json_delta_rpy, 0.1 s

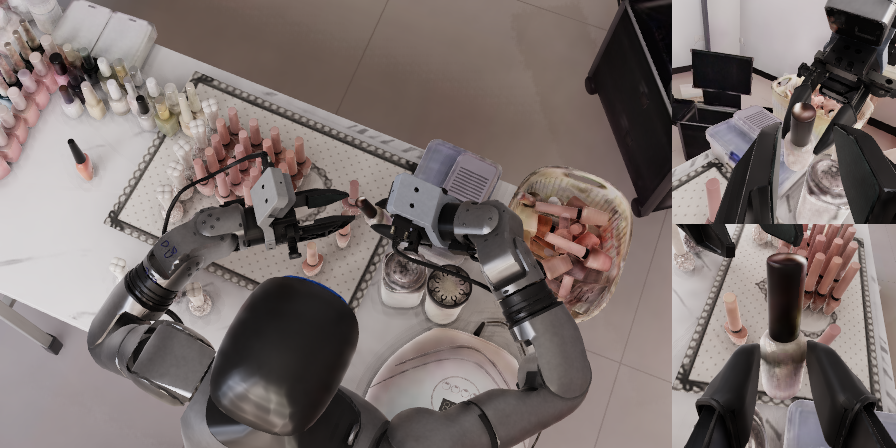R 292 10 158, -3 84 -55, 99 10 10, 25. L 271 52 196, 58 -81 -4, -80 -58 14, 29. Camera -163 -116 1320, 34 14 -93, 38 -93 0

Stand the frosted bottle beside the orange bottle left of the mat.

{"right": {"grip": 0.00}, "left": {"position": {"x": 1.8, "y": -2.9, "z": -0.5}, "grip": 0.36}}
